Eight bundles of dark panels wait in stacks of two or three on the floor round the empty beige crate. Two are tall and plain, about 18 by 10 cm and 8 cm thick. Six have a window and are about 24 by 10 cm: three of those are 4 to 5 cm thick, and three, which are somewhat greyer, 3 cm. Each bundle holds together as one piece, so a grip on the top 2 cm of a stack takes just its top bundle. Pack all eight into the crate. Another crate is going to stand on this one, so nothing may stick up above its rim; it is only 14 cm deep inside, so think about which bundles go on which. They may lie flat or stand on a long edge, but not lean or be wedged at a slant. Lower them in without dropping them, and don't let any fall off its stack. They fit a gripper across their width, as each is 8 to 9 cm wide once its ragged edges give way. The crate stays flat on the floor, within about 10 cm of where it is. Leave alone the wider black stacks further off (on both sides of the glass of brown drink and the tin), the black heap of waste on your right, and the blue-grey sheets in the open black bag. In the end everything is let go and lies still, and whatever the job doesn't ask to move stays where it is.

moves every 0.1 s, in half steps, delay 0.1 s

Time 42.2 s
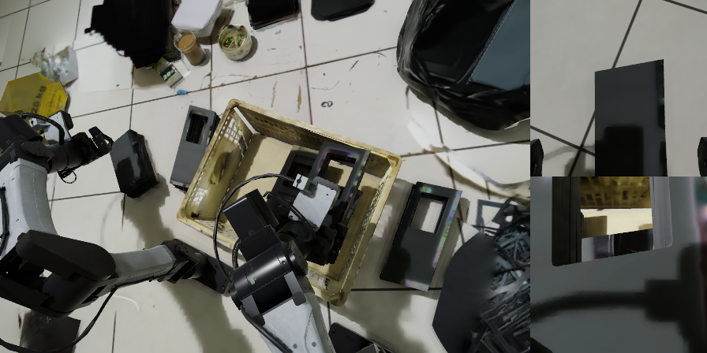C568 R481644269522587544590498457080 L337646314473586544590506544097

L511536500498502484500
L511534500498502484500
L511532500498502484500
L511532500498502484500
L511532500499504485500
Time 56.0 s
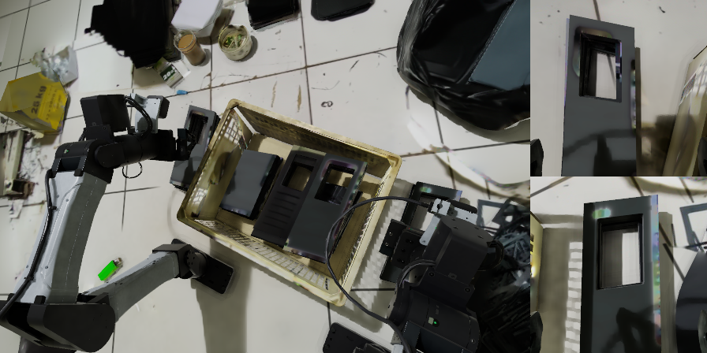C568 R529657261518588545593500462097 L397646316505589546599502486097

L483508523505508496500
L484516521502508495500
L488524513501508496500
L492520507500508494500
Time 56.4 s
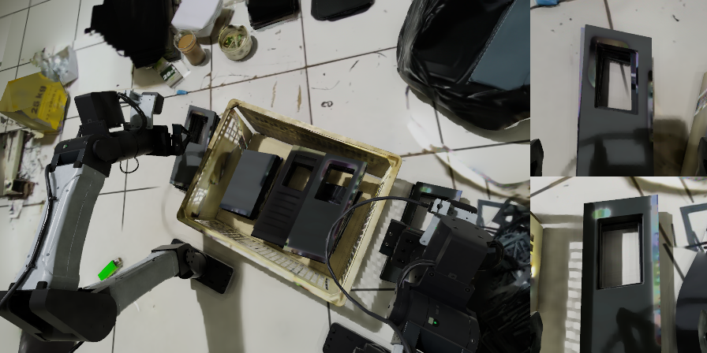C568 R529657261518588545593500462097 L393648320505587548599502486097

L497518503498506494500
L501516502501506496500
L503518501501506496500
L502520499501506496500
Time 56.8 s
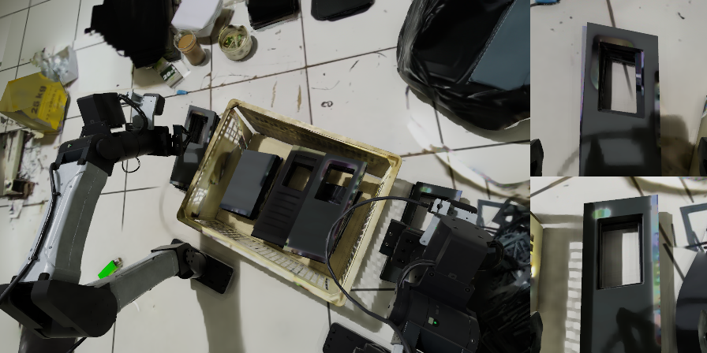C568 R529657261518588545593500462097 L392651321505588548599502485097

L503518501501506496500
L502514499501504496500
L502508499501504496500
L503504501501504496500
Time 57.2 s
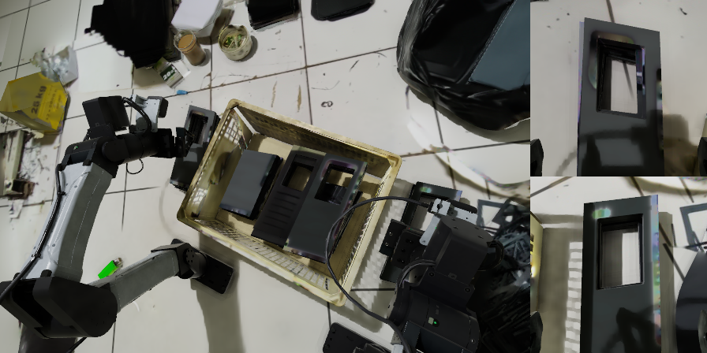C568 R529657261518588545593500462097 L392653321506588548599502485097

L503502501501504496500
L503502501501504496500
L504510505502506493500
L506518511504508492500
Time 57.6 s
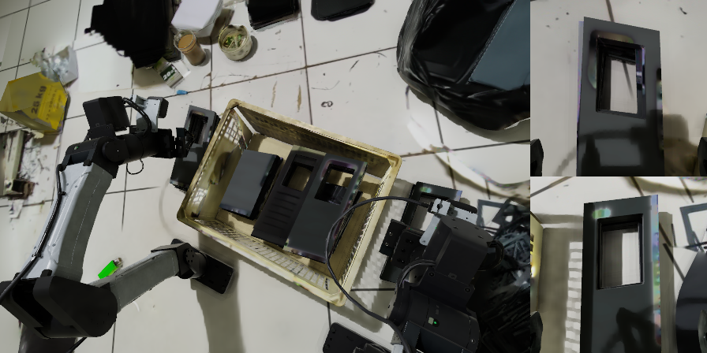C568 R529657261518588545593500462097 L392654321506587548599502484097

L505542509502506493500
L506562506498504494500
L504578501496502495500
L504580499496500495500
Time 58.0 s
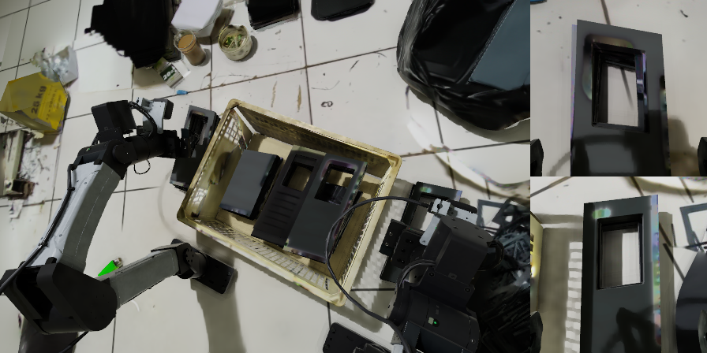C568 R529657261518588545593500462097 L392661323509586550598500483097

L504576494
L504572494
L502560495
L502550493
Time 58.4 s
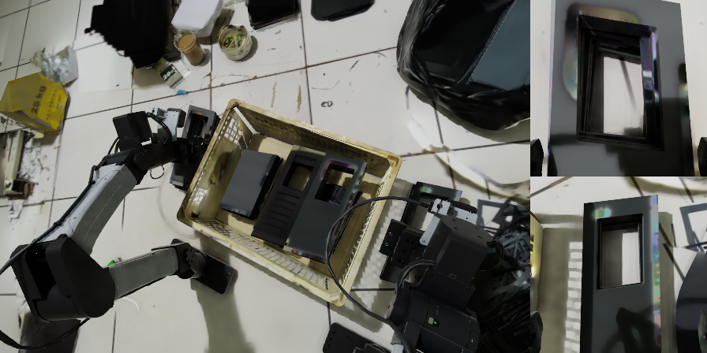C568 R529657261518588545593500462097 L393673324510586550598499482097

L502534495
L503524497
L502512499497500499460
L502506499499500498460
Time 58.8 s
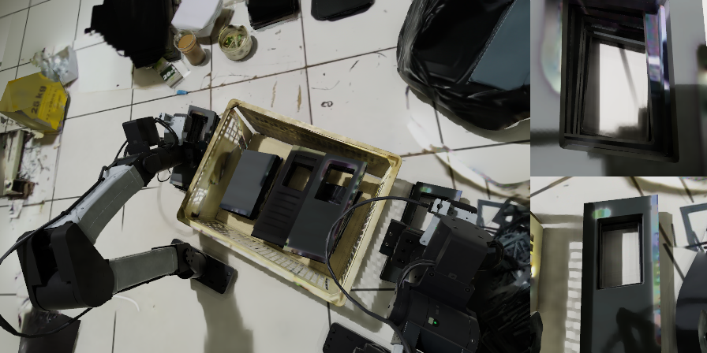C568 R529657261518588545593500462097 L393679323510586549598499482090

L504502499499500498460
L503502497499500498460
L504502499499500498460
L500464517506500498490
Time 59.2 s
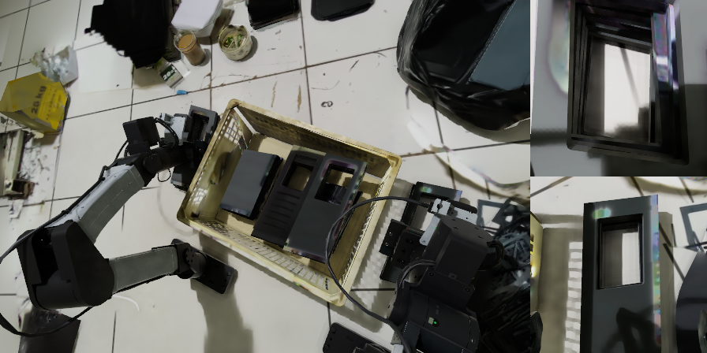C568 R529657261518588545593500462097 L393679323510586549598499482084

L494424536515500499490
L495392534516500498490
L495366534519500500490
L496334535524500502490
L494360538526500501490
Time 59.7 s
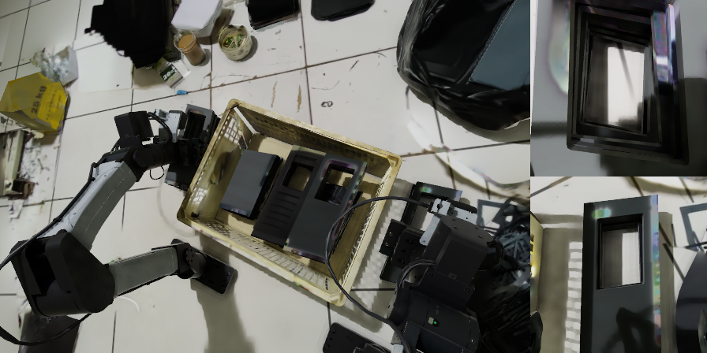C568 R529657261518588545593500462097 L393671322510588545598497483084

L495354534526500501490
L502350518518502502490
L508326516518502502490
L506350528527502503490
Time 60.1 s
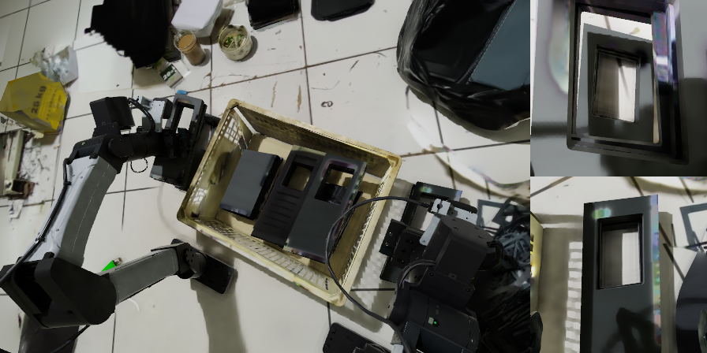C568 R529657261518588545593500462097 L392656322510589545598497483084

L512366521522502503490
L518382502507500502490
L534384499505504502490
L542390504510504503490
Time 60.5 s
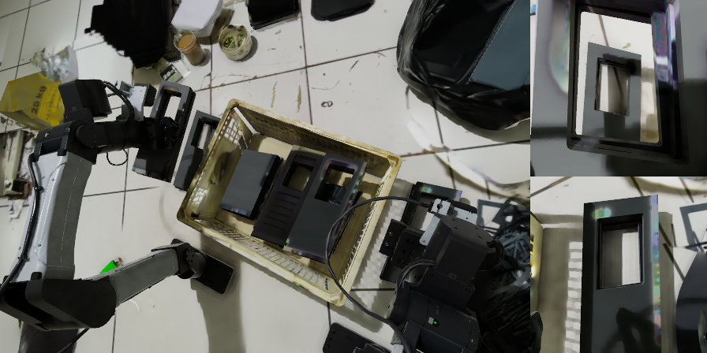C568 R529657261518588545593500462097 L394640322511588545598497481084

L556430495508506504490
L562462491505506502490
L567480485507506502490
L567486481509506501490
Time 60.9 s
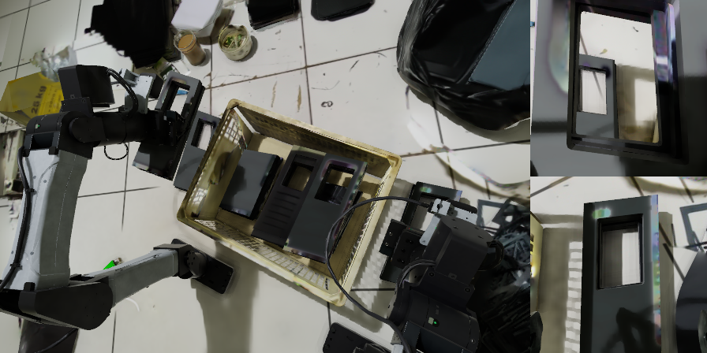C568 R529657261518588545593500462097 L405634320514589543597498474084

L563492469509506501490
L561492464511504502490
L556490459511504502490
L552490456511502500490
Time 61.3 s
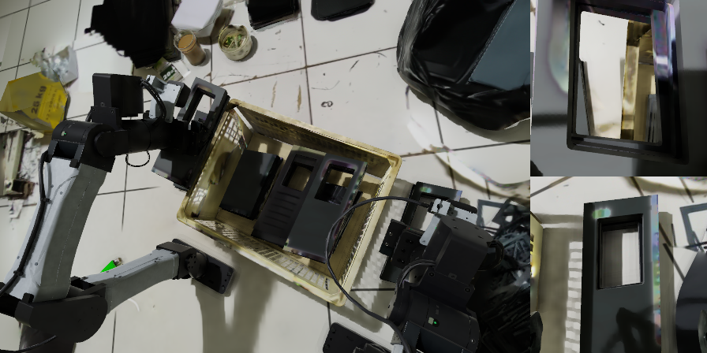C568 R529657261518588545593500462097 L417637315517590541594498466084

L547490454511502500490
L546492450513502500490
L543492449512502498490
L538494453512502498490
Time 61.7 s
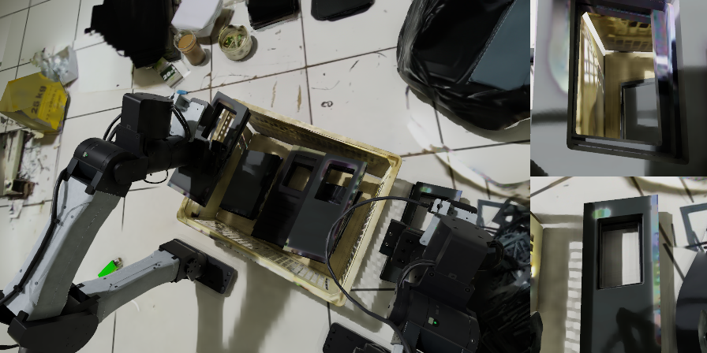C568 R529657261518588545593500462097 L427640305519590540591498460084

L524488471512498498490
L516492479510496499490
L514494485512494498490
L516496484512494498490
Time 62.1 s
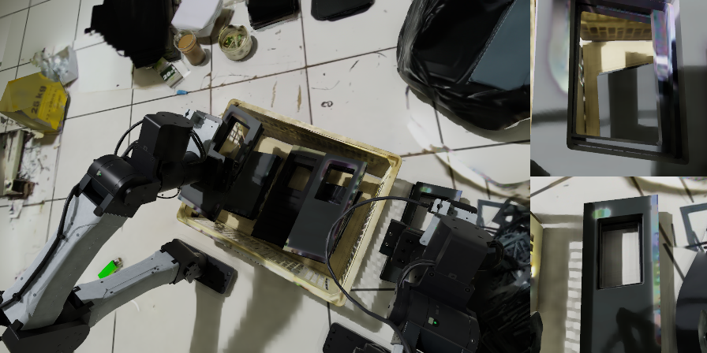C568 R529657261518588545593500462097 L432642298521590539590499456084

L512492487512494498490
L506486494512494498490
L503486501512494498490
L499488504512494498490
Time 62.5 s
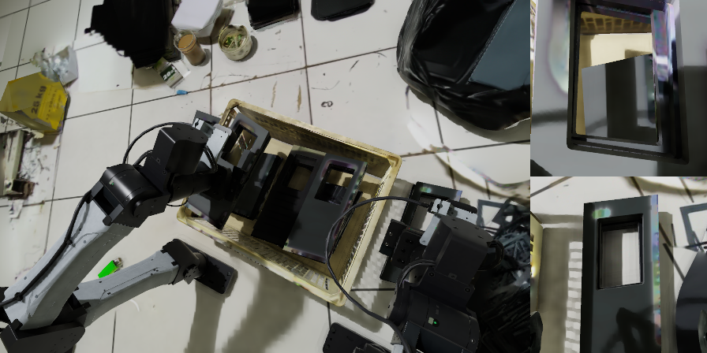C568 R529657261518588545593500462097 L435645295520590539590499456084

L499492504510494499490
L499494503510496499490
L499494504511496496490
L499488504511496496490
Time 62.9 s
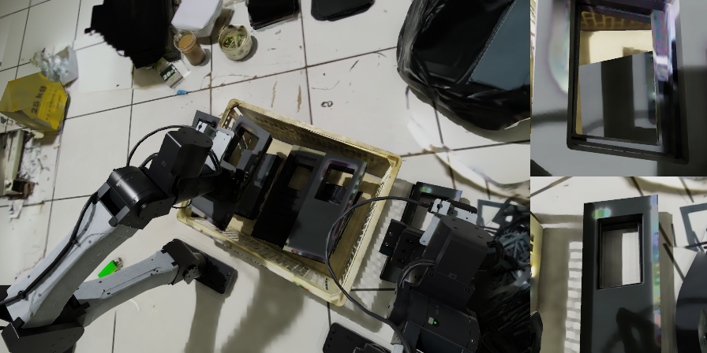C568 R529657261518588545593500462097 L435648295520590540590499457084

L499480504511496496490
L500476506512498498490
L500476506512498498490
L498476507512498498490
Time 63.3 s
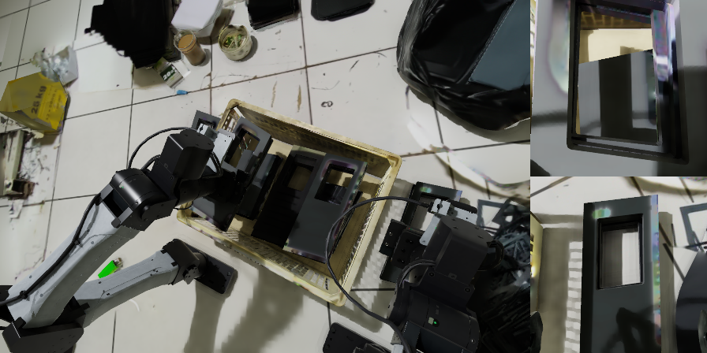C568 R529657261518588545593500462097 L435649294520590540590499457084

L498476507512498498490
L498480507509496497490
L500486506506498498490
L501490504
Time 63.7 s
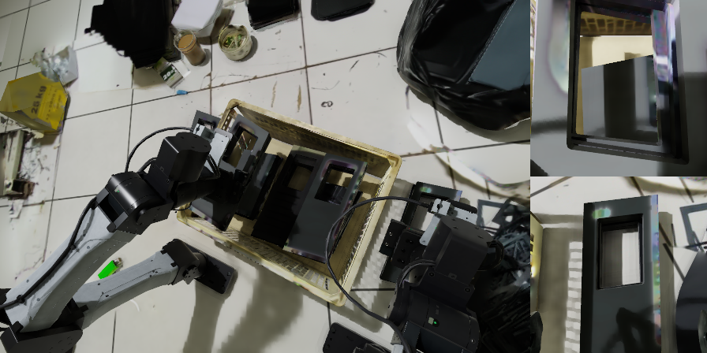C568 R529657261518588545593500462097 L435647295520588543590500457084

L501492504
L503492503
L503492503
L503492503
L503492503
L503492503
L503492503
L503494501
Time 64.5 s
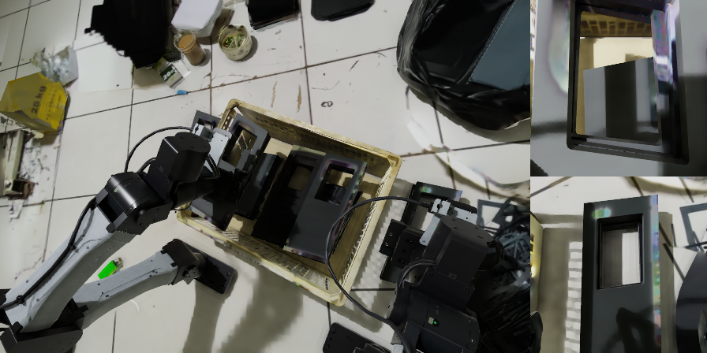C568 R529657261518588545593500462097 L435647295520588544591500458084

hold
hold
hold
R503512501 L497520499499500503490
R503524503498500501500 L494540496497500503490
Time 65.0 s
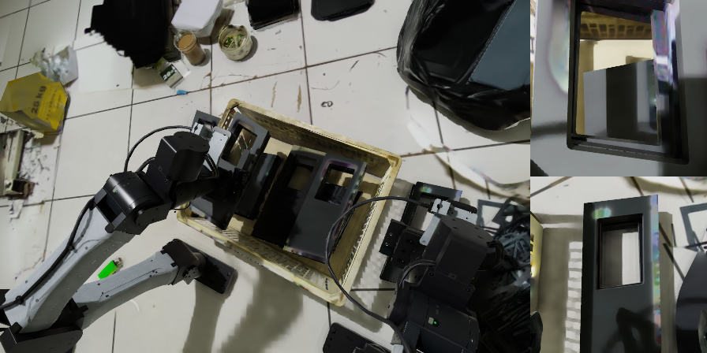C568 R529657261518587545593500462097 L435646296521587544591500458084

R503554503 L494568494495500504490
R503578501494500502500 L486598486492502507490
R499568496491500505500 L486584484490502508490
R498566494491500505500 L485582482490502508490
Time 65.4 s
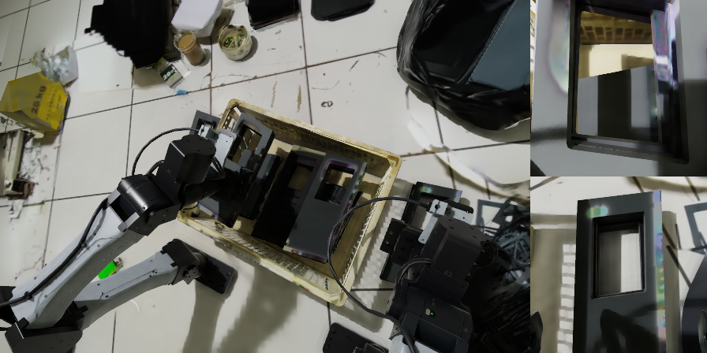C568 R530665261518587545592500462097 L436652297522586546591499458084

R503566501 L488582485492502507490
R499582496 L487590481490502508490
R495588491494498502500 L484590478487502511490
R495574491494498502500 L484574480489502510490
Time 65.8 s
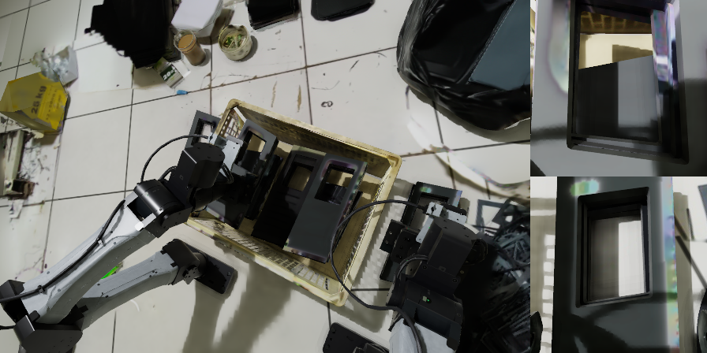C568 R531675262519587545592500461097 L436661297522586546591499458084

R494562489494498502500 L484562480489502510490
R495544493 L484548480490502508515
R496532495 L485540482490502508515
R497520497496498501460 L490524489493502505513
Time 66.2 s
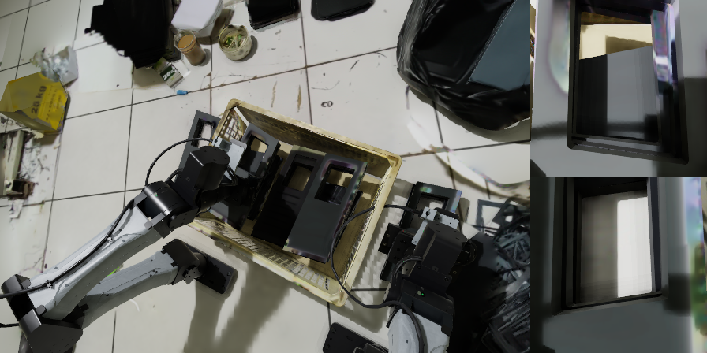C568 R530684261518588544592500461097 L436664297522586546591499458091

R497514497496498501460 L492512490497502503500
R497506499500498500460 L494512489
R498500501502498499460 L492514490
R497502499500498500460 L490504489493502505500
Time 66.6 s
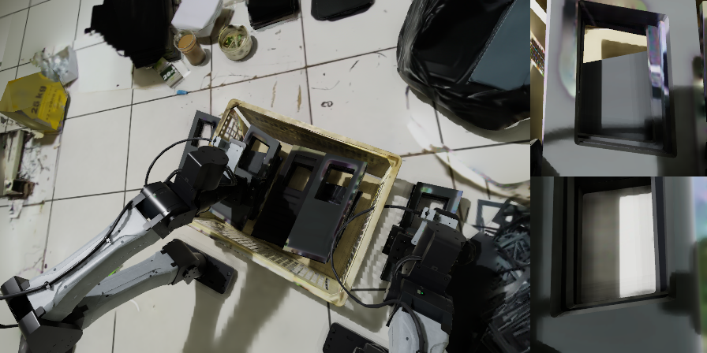C568 R530685261518588544592500461080 L436664297523586547591499458097

L490492489494502506500
R507466519507498495490 L492460488493502505500
R516430539514498493490 L492436490495502504500
R516396539514498493490 L479418501
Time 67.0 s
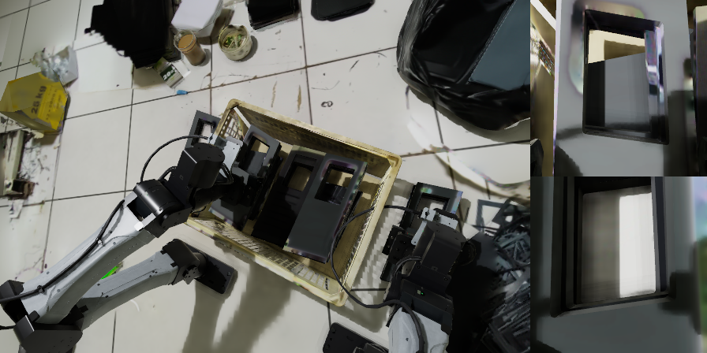C568 R530684261518588543592500461080 L436658296521587545591500458097

R516372539516498492490 L465414510
R513368531516498492490 L457446515493500505500
R509376526514498493490 L461476516491502503500
R507380521513498493490 L462502511485504505500
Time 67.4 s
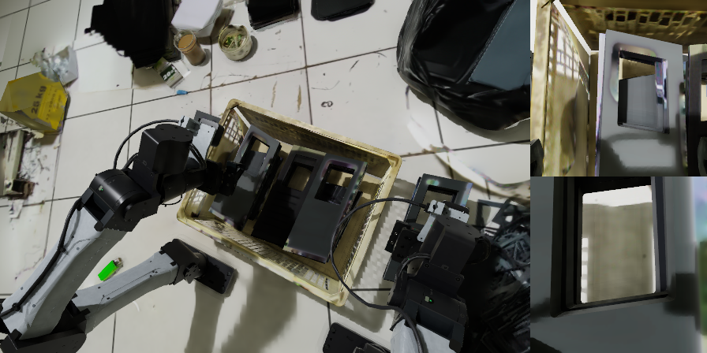C568 R531669262518588544592500461080 L431641300520585549592500461097

R507410521513498493490 L475516502485506505500
R504408522514498493490 L476518504487506505500
R496404518511498494490 L468516507488502502500
R494386519511498494490 L458514513488498502500
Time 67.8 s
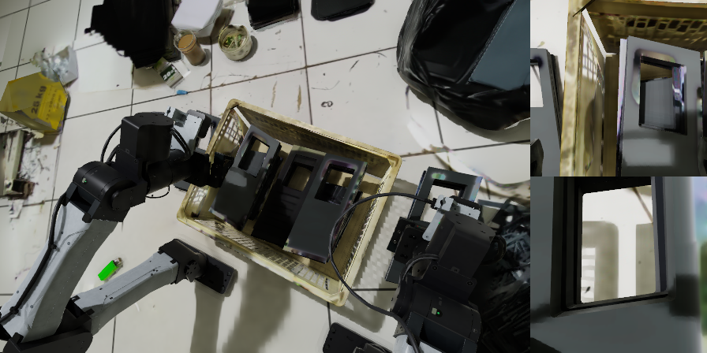C568 R531658262518588545592500461080 L425639303518586548593501463097

R496404525515498495490 L472518506488502502500
R488410521511500496490 L465520510490502501500
R476412515502500499490 L454522518492500501500
R481420519 L461522516492500501500
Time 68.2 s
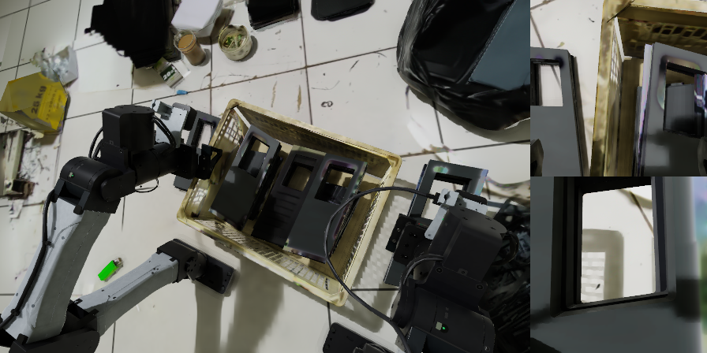C568 R528646262517588545593501462080 L418637307516586549595501468097

R476430528507502495490 L460526518491502499500
R462448520501504497490 L453528523491502499500
R445464524 L440534529491498499500
R438476528503508497490 L441540531491500499500
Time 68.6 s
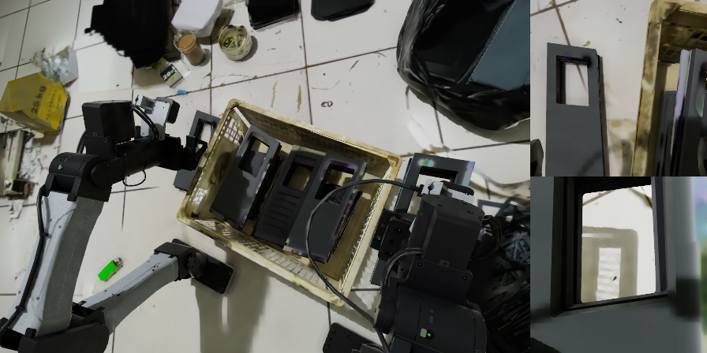C568 R522638264516589544594501465080 L409638311512586550596502474097

R434484530503510497490 L443550531490498497500
R435482533503514497490 L444558528490498497500
R437476537507514495490 L452576521488502496500
R437476537509516497490 L460594512485506495500
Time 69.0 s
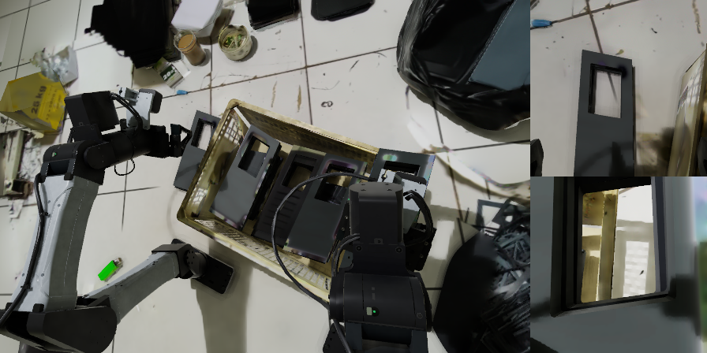C568 R508638267515590542594500466080 L397640320508584554598503480097

R436476535509514497490 L474618499481510494500
R434476536509514497490 L485628488481510494500
R433476538509514497490 L499620479481510494500
R431476539509514497490 L505610471480508492500
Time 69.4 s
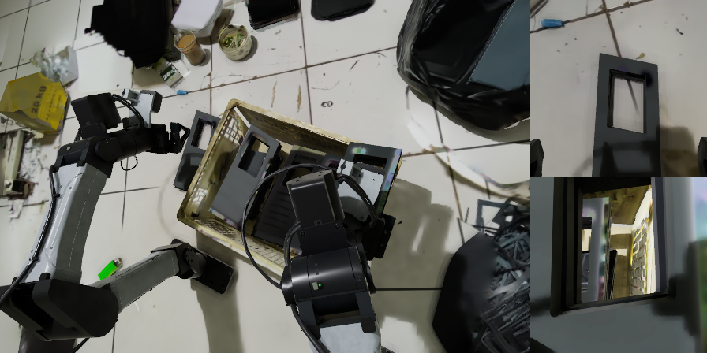C568 R496638271516590541594499465080 L391650324507584554598504480097

R431478539509514497490 L506584470482506491500
R429478540509512497490 L508566469482506491500
R429478540511512496490 L509554471485504493500
R427478540512512498490 L507552472485504493500
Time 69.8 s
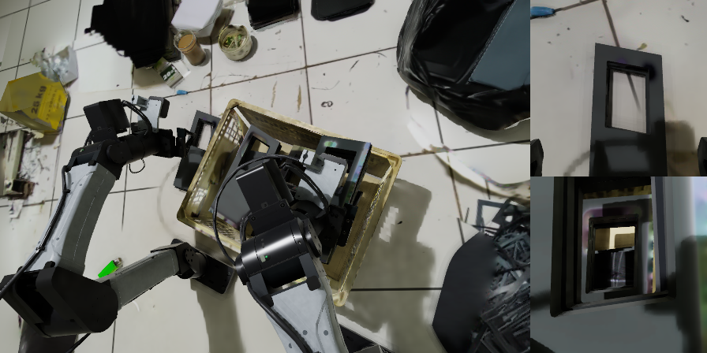C568 R483638275518590540593498463080 L391656324508584553598504479097

R427478539512510498490 L507552472485504493500
R425478539510510499490 L507552472485504493500
R425482539510510499490 L507542476487504494500
R427488539510510499490 L505524485492502496500
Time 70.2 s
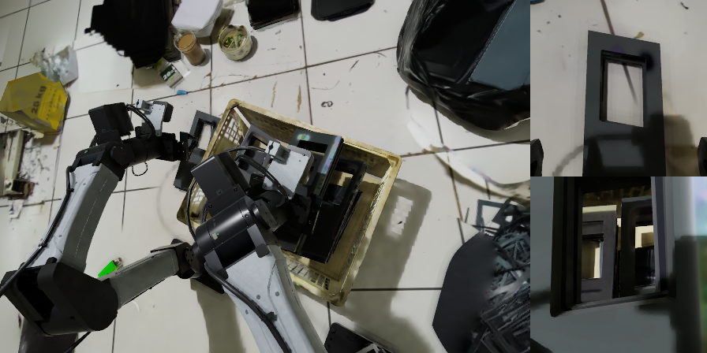C568 R471637280519590540592498461080 L391660322510586549598501478097

R449490529510508499490 L504510494
R462498524511506496490 L501504497
R469504521511504496490 L501504497
R470508523509504497490
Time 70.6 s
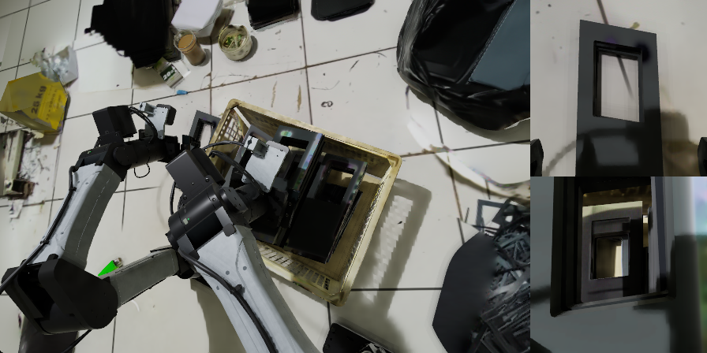C568 R463639282520589540591498459080 L392662321512587548597499477097

R472508523509502497490
R478502521509502497490
R483500517510502499490
R488502515510502499490
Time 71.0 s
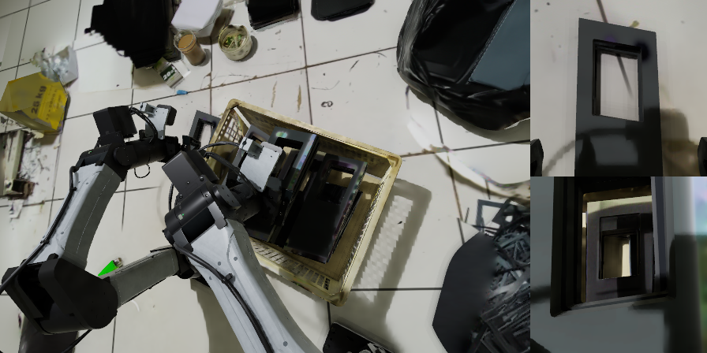C568 R459642284521589540591498458080 L392662321512587547597499477097

R492508513509500497490
R496516508506500494490
R499518504504500492490
R499512504504500492490
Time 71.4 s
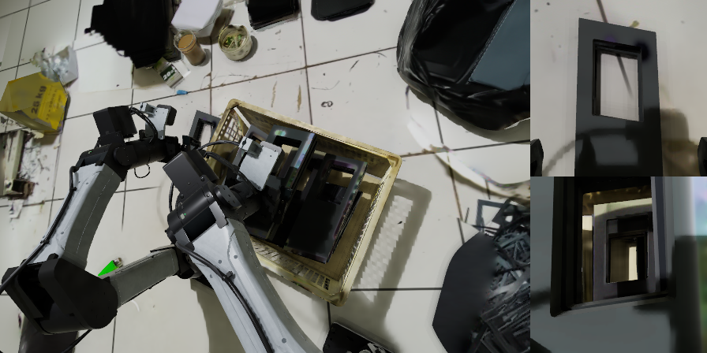C568 R458643285519589542590500457080 L392662321512587547597499477097

R498506505504500494490
R498504505504500494490
R498502505504500494490
R498502505504500494490
R498502505504500494490
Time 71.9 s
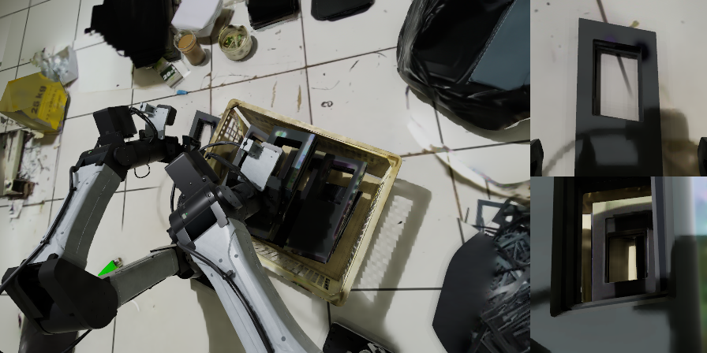C568 R458644285520589542590500457080 L392662321512587547597499477097

R498502505504500494490
R499504503
R501504502
hold
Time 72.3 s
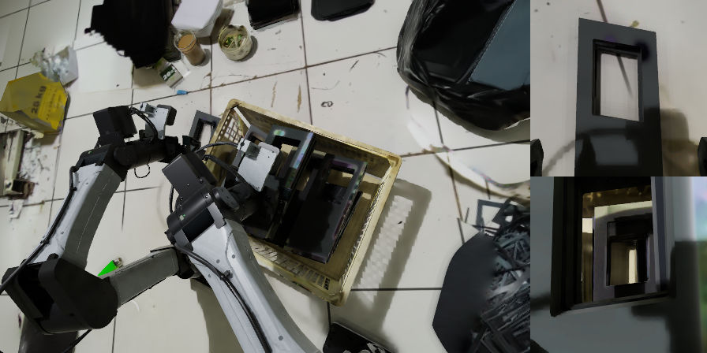C568 R458644285521588543591499458080 L392663321512587547597499477097

hold
hold
hold
R499516496 L498508501
R500532494498500501490 L500518500
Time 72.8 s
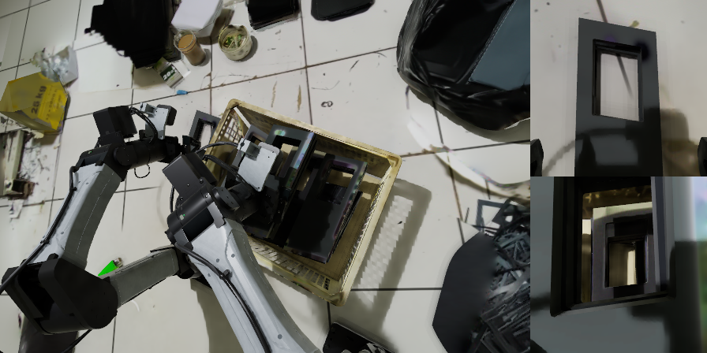C568 R458645286522587544590498457080 L392663321512587547597499477097

R500554487 L503540503
R500562487499502503490 L506558504501502502500
R500570487496502501490 L507572502
R503570490 L510576499
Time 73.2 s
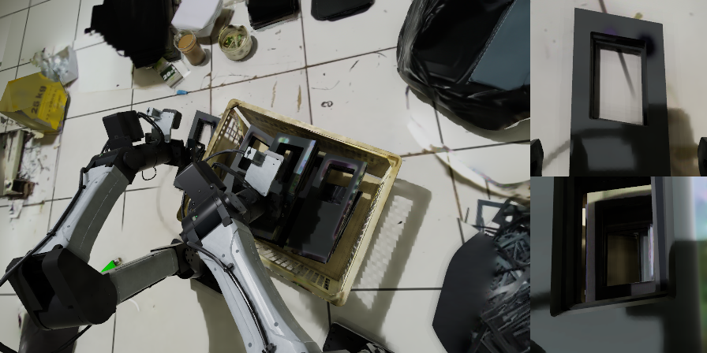C568 R458655285523588543590498457080 L392670321511587548597500477097

R502560493 L508570499
R502554493 L504566499
R500536494 L502556499
R499522496 L502546499
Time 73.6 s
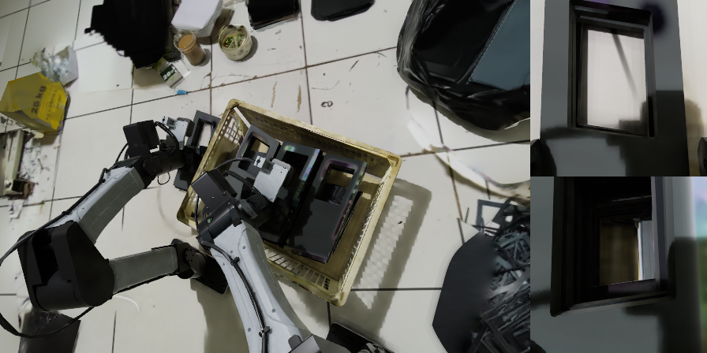C568 R458665284523588543590498456080 L393682321511587547597500476097

R500518494497500499519 L503530501
R502516493496500499519 L501520504
R501508496496500501516 L501508504500500500460
R498496501499498503500 L501502504500500500460
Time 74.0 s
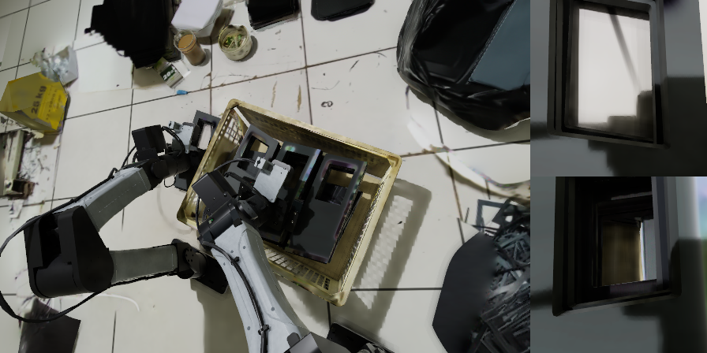C568 R458666284523587543590498456097 L393688320511588546597500476090

L499500504502498499460
L497500503501498497460
R496478501 L497500503501498497460
R494460502
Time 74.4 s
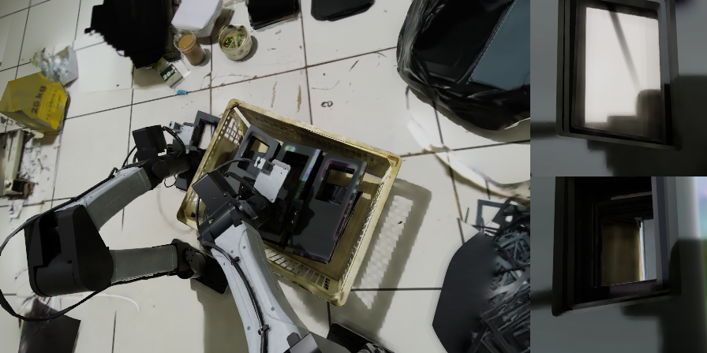C568 R458666284523587543590498456097 L393688320511588546597500476084

R493426505 L494462525511500500490
R490398508505500507500 L489424548518500502490
R508394506506500511500 L491392546518500502490
R528398501506500511500 L490364544520500503490
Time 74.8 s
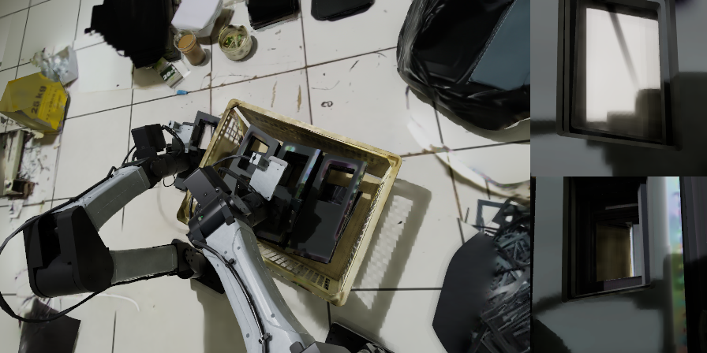C568 R459658283525588541590495456097 L393686320512589545597499476084

R544422487503498509500 L490358537522500503490
R549442483501498508500 L492362531520500503490
R550464474496496506500 L492370526518500502490
R535486473492494503500 L492400526518500502490
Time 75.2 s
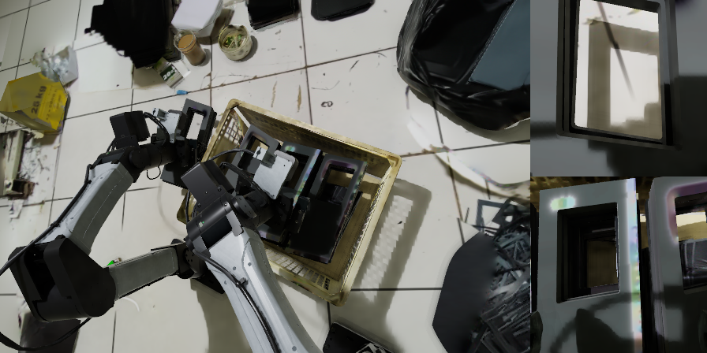C568 R465648282524587542589497455097 L392670321511588546597500476084

R534484477494494502500 L492398526520500502490
R535472479498494505500 L493392515515500501490
R546460480500496506500 L493374515518500502490
R551454478502496506500 L500362517520500502490
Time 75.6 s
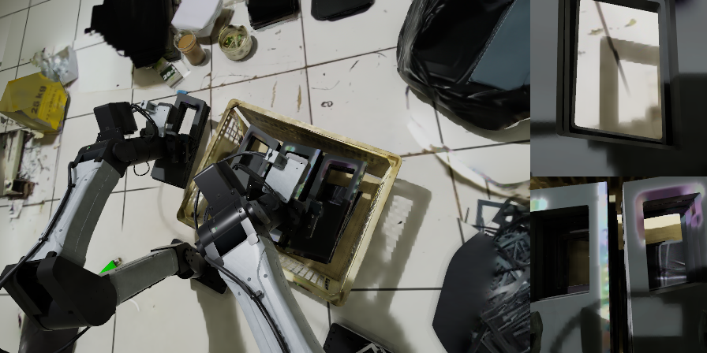C568 R471646280525588541589495456097 L392660321511588545597500476084

R555456476501494504500 L507366508515500501490
R545464478499494504500 L511388507513500500490
R550462478499494504500 L520394502513498500490
R557460476499492504500 L533398491508498499490
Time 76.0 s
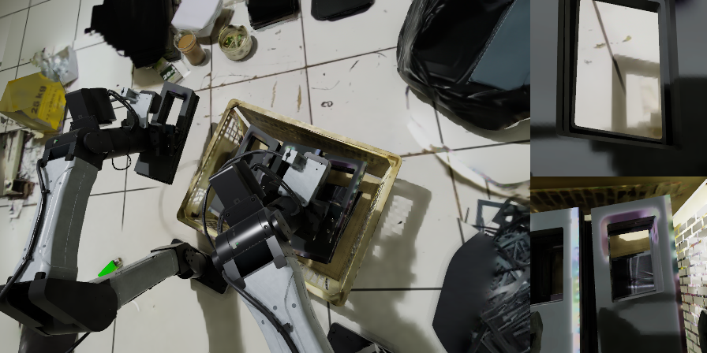C568 R479639278525587543589497455097 L393645320512588545597499476084

R543470478499492504500 L524414496511498500490
R546470473499492504500 L530426494515500499490
R553474469497492503500 L538442482509504501490
R568470465497492503500 L555446470508508499490
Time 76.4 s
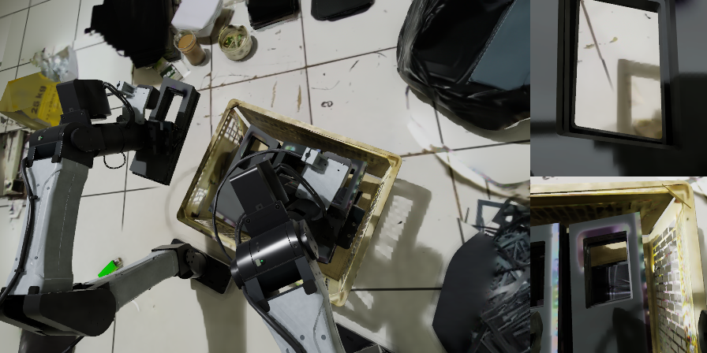C568 R488634276524586544589498455097 L399638317513590542597498475084

R570464465499490503500 L560444472515508499490
R568464463497488503500 L561454470516506498490
R566468464497488503500 L562468465512504498490
R562466465498488505500 L561488462508502499490
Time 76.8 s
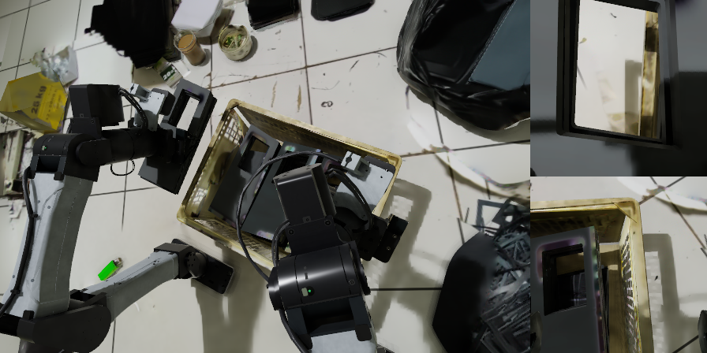C568 R502629271526586543588497453097 L410634311517589543594499466084

R561460468499486504500 L557506459504500499490
R558456471502484506500 L556512461504500499490
R556448474506484504500 L556508466506500498490
R555444474508482504500 L556508466508500497490
